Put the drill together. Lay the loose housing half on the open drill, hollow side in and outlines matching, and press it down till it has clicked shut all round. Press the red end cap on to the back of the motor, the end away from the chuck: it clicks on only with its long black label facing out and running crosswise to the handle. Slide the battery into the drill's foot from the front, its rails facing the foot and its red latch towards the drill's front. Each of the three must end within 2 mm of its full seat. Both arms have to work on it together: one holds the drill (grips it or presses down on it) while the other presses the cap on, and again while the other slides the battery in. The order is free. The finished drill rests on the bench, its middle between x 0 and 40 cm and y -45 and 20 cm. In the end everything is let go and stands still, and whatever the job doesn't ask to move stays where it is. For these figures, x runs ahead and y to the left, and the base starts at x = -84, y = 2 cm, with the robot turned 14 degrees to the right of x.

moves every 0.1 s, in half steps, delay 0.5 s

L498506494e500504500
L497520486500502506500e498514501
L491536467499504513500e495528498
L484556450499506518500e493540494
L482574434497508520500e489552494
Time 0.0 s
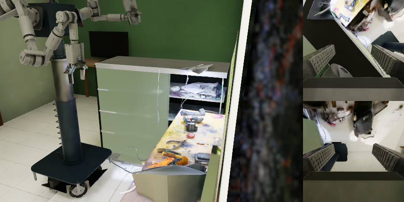C520 R404584547496600500463499407082e357553553 L469517743527596491414520453080e469500777 E500543

L481588421496508523500e484562491
L481604410494510524500e479572491
L481622404493512520500e471582492
L484638405491512516500e464588495
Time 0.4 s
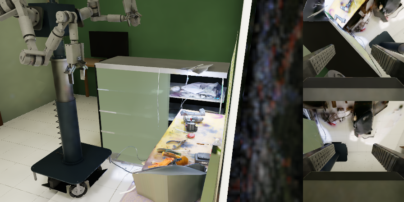C520 R404584547496600500463499407082e357553553 L467523734519597487410512457080e468505776 E500543

L485654405493512514500e455592496
L486666411493514509500e447594497
L483676421492516501500e439596503
L477686432492518497500e429594507
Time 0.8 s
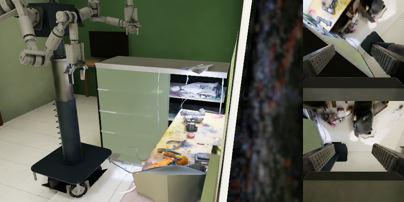C520 R404584547496600500463499407082e357553553 L463544712502598479406494466080e463519773 E500543

L467690444493522492500e423590507
L456686455495526487500e416586510
L445678464496528484500e413578509
L432664469493530483500e410570512
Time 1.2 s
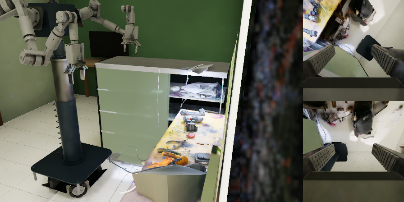C520 R404584547496600500463499407082e357553553 L460577689494595470403487478080e452539772 E500543

L423648479493534483500e411562514
L413630481493534483500e412552512
L410610484493532483500e418542511
L410592486494532485500e425534511
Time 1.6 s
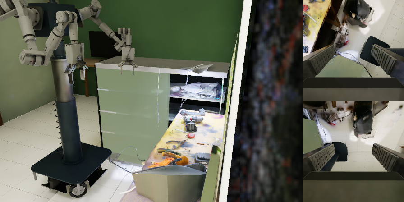C520 R404584547496600500463499407082e357553553 L453615675498593463400497499080e436556773 E500543

L416572489495528487500e434526507
L431556493496522489500e447520508
L447540497497516493500e462512507
L468524506500508496500e479508506
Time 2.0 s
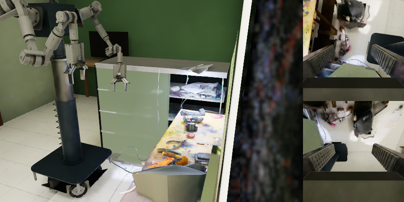C520 R404584547496600500463499407082e357553553 L436641667501590456404514525080e418568775 E500543

L488514509e491502506
L497508510
L500506511
L502508510
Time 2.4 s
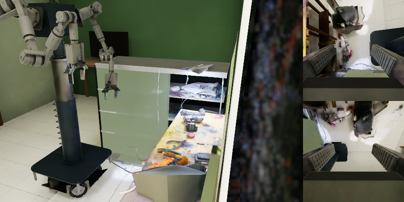C520 R404584547496600500463499407082e357553553 L422652663501587451412524540080e407573775 E500543

L502508510
L500508511
L500504506
L501502504
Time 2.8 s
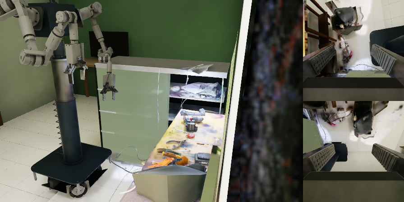C520 R404584547496600500463499407082e357553553 L420653663501587451412525541080e405573776 E500543

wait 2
R499504498e498502501
R501510493497494499500e494504500
R504520488494486500500e488508498
R501530482492480501500e481512497
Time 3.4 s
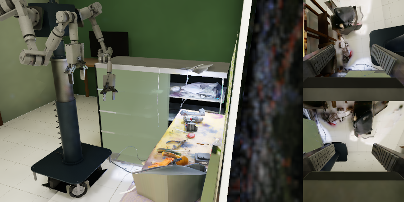C520 R404584547496600500463499407082e356553553 L420653664501587451412525541080e405573776 E500543

R502538478489474500500e475516497
R502546473486470501500e471518497
R499552470484464504500e466520496
R498556468484458504500e460522497
R497562467483452505500e455524496
R496566467480448508500e452524498
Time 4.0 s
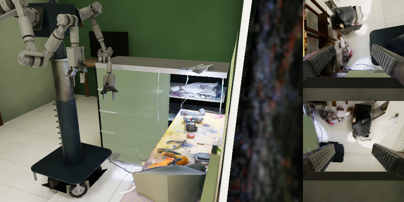C520 R405590543498600493478493403082e353556553 L420653664501587451412525541080e405573776 E500543

R493570471480444510500e447522497
R491572473481440512500e443522497
R489572478480438514500e441520498
R488572487481434516500e439518499
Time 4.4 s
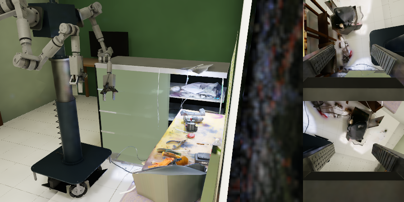C520 R406602536500598480511480403082e344560553 L420653664501587451412525541080e405573776 E500543

R484574493481432516500e435518500
R481574501481430518500e434516501
R479574513481430518500e435512500
R478572522481430518500e435510500
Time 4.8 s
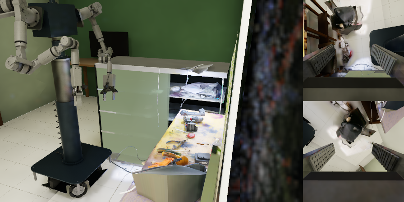C520 R406617530506594465555468423082e332565552 L420653664501587451412525541080e405573776 E500543

R474570532482428520500e436506502
R471568542484430519500e439504503
R468564549486434519500e439502503
R466560555487436516500e441500504
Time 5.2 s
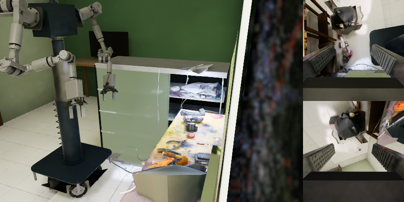C520 R403632530516589457590468470082e319568552 L420653664501587451412525541080e405573776 E500543

R463556558490438513500e441498502
R460550561490442513500e447496502
R461544563492448512500e454496503
R462538561493454509500e458496504
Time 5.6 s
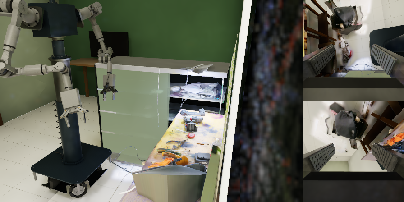C520 R399646539529586457595481526082e305569553 L420653664501587451412525541080e405573776 E500543

R464532555494460507500e463494504
R469526551496464506500e469496504
R474520538497472503500e475496501
R481514527499482503500e483496500
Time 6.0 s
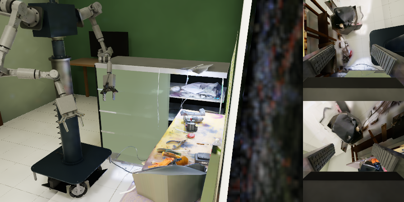C520 R392657553539586466574493567082e294568553 L420653664501587451412525541080e405573776 E500543

R487508516499490503500e492498501
R496502506e498500501
hold
hold
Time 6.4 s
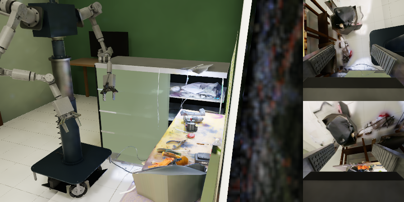C520 R386662564544586474554498584082e288567554 L420653664501587451412525541080e405573776 E500543

hold
hold
B505499502
B510498503
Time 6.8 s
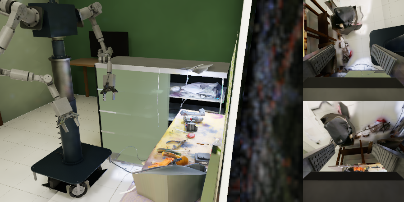C520 R384663566544586476550499587082e287567554 L420653664501587451412525541080e405573776 E500543

B514498504
B517497504
B518497504
B518496504
B518496505
B518496505
B518497505
B518497504
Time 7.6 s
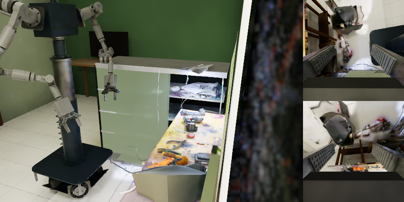C520 R388663564544586476549499587082e290567552 L424653662502587451412525541080e408573774 E500543

B518497504
B517496504
B517496505
B517496505
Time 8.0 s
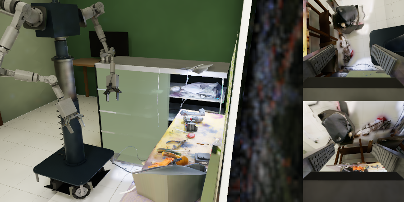C520 R394663562545586476548499588082e296567549 L429653661502587451412525540080e411573773 E500543

B518497505
B518497505
B518497504
B518496504
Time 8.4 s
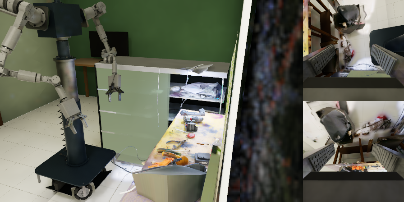C520 R399663560545586477548499588082e302567546 L433653659503587451411525539080e415573771 E500543

B518496505
B518496505
B518496505
B518496504
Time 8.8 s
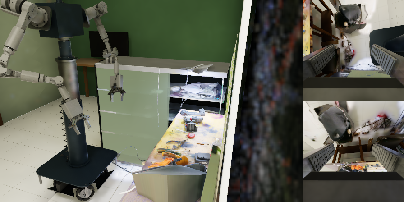C520 R405663558545586477547499588082e307567543 L438653658503587451411525538080e418573769 E500543

B517497504
B517497505
B517497505
B518496505
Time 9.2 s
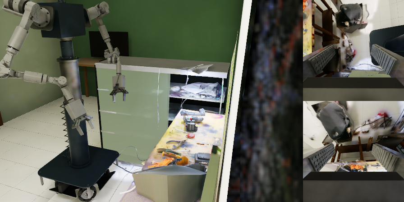C520 R410663556545586478546499589082e313567540 L442653656504587451411525537080e422573767 E500543

B518496505
B518496504
B518496504
B518496504
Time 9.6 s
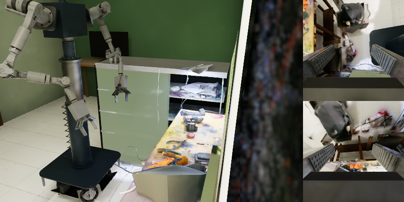C520 R415663555545586478545499589082e318567538 L446653655504587451410525537080e425573766 E500543

B518497505
B518497505
B518497505
B517496505
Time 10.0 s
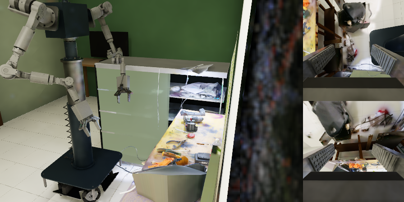C520 R421663553546586478544499590082e324567535 L451653653505587451410525536080e429573764 E500543

B517496504
B517496504
B518496504
B518497505
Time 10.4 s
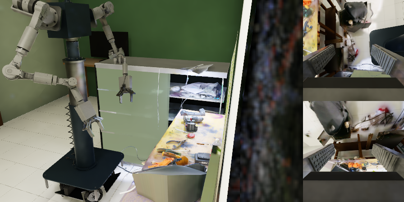C520 R427663551546586479543499590082e330567533 L456653652505587451410525535080e432573762 E500543

B518497505
B518497505
B518496505
B518496504
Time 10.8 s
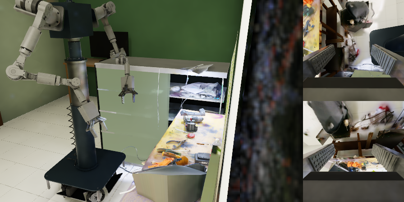C520 R432663549546586479543499590082e335567530 L460653650505587451409525534080e436573761 E500543

B518496504
B518496505
B518496505
B517496505
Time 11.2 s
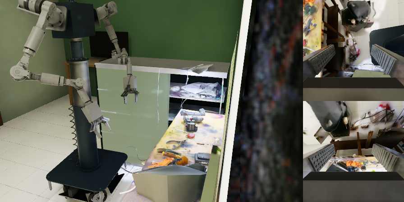C520 R438663548546586480542499591082e341567528 L465653649506587451409525533080e439573759 E500543

B517497504
B517497504
B518497505
B518496505
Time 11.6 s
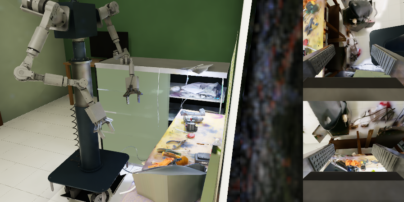C520 R443663546546586480541499591082e347567525 L469653648506587451409525532080e443573758 E500543

B518496505
B518496505
B518496504
B518497504
